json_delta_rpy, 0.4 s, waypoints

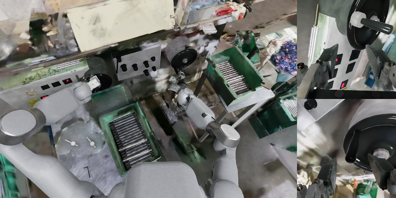R 838 -170 -70, 87 5 -48, 47 -37 80, 50. L 661 390 105, 66 18 -73, -59 -49 -65, 43. Camera 34 27 1129, 45 0 -89, 0 -100 0

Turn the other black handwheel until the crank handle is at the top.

{"right": {"position": {"x": 34.5, "y": -3.3, "z": -8.2}, "rotation": {"roll": 1.2, "pitch": -0.7, "yaw": -1.3}, "grip": 0.28}, "left": {"position": {"x": 0.1, "y": -0.1, "z": 0.2}, "rotation": {"roll": 0.0, "pitch": -0.1, "yaw": -0.1}, "grip": 0.50}}
